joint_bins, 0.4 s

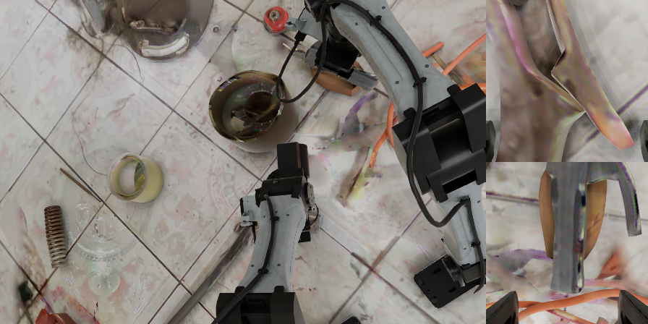R joints -10 122 116 -80 -3 -34, 423 -226 147, 8 4 -100, 42 -91 0, 66. L joints -31 105 59 -46 -20 -95, 282 60 19, 16 30 -94, 89 -45 0, 98. Camera 118 -82 868, 34 17 -92, -53 -77 -34

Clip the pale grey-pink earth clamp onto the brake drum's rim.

128 128 128 128 128 128 171 128 128 128 128 128 128 110
